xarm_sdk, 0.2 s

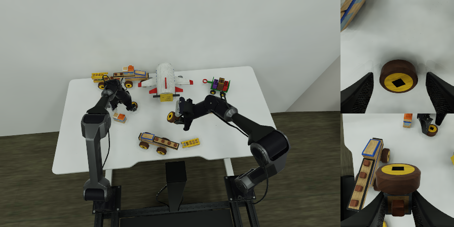R 292 -39 189, 16 61 -78, 97 -22 3, 31. L 492 206 26, 10 -24 -97, 91 42 -1, 69. Camera -145 19 1007, 50 -3 -87, -7 -100 -1
right.set_servo_cartesian([292.3, -39.2, 189.0, 177.8, -39.1, 78.5])
right.set_gripper_position(264)
left.set_servo_cartesian([492.1, 205.7, 26.1, -179.5, 14.9, 114.7])
left.set_gripper_position(590)

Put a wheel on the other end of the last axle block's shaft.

right.set_servo_cartesian([292.4, -39.1, 189.3, 177.7, -39.1, 78.6])
right.set_gripper_position(0)
left.set_servo_cartesian([492.4, 201.8, 19.0, -180.3, 14.9, 114.1])
left.set_gripper_position(598)
